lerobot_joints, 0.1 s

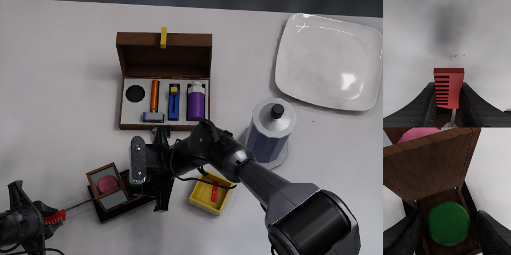R joints 40 121 -77 56 42 -100, 274 93 59, -10 64 -76, 99 15 0, 52. L joints 12 68 -13 -42 30 -71, 179 252 49, 34 -30 -89, 87 47 17, 22. Camera 8 -37 985, 38 3 -92, 8 -100 0
{"right_j1.pos": 39.7, "right_j2.pos": 121.5, "right_j3.pos": -77.2, "right_j4.pos": 56.4, "right_j5.pos": 42.1, "right_j6.pos": -100.3, "right_grip.pos": 53, "left_j1.pos": 11.8, "left_j2.pos": 68.1, "left_j3.pos": -13.2, "left_j4.pos": -42.2, "left_j5.pos": 30.1, "left_j6.pos": -71.1, "left_grip.pos": 22}

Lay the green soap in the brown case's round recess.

{"right_j1.pos": 40.0, "right_j2.pos": 121.9, "right_j3.pos": -77.5, "right_j4.pos": 56.3, "right_j5.pos": 41.9, "right_j6.pos": -100.3, "right_grip.pos": 53, "left_j1.pos": 16.9, "left_j2.pos": 66.6, "left_j3.pos": -12.3, "left_j4.pos": -41.7, "left_j5.pos": 32.8, "left_j6.pos": -66.4, "left_grip.pos": 0}
